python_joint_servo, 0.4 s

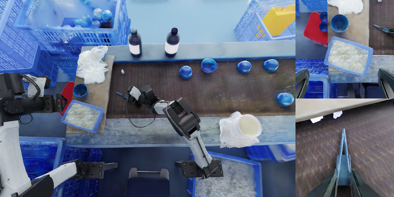R joints 35 139 75 31 -27 -15, 419 81 13, 34 81 -48, 91 -41 -3, 22. L joints 12 78 98 -84 6 11, 277 354 336, 45 -1 -89, -1 -100 1, 98. Camera 48 -44 918, 37 1 -93, -1 -100 -2
right.servo_j([0.613, 2.424, 1.313, 0.533, -0.478, -0.253])
right.gripper.move(0.022)
left.servo_j([0.215, 1.361, 1.713, -1.471, 0.105, 0.199])
left.gripper.move(0.098)

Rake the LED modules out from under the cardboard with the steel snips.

right.servo_j([0.593, 2.386, 1.321, 0.440, -0.636, -0.397])
right.gripper.move(0.000)
